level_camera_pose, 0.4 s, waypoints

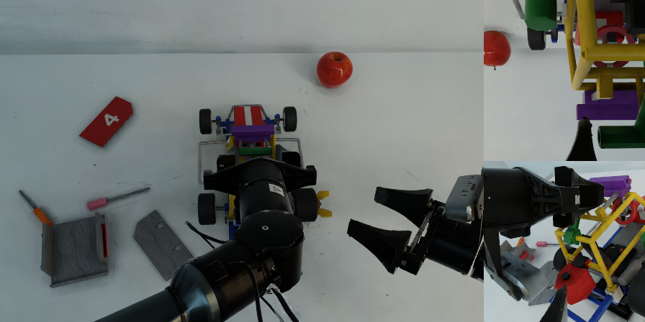R 176 489 225, -81 25 54, 59 41 69, 91. L 20 485 314, -4 53 85, -100 0 -5, 57. Camera 684, 0 85 53, 100 0 0
R544622306419525554559541569091 L505621329496553585400500495057

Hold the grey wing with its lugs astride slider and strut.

R544622306420526553559541569091 L505618325495553585400500495057
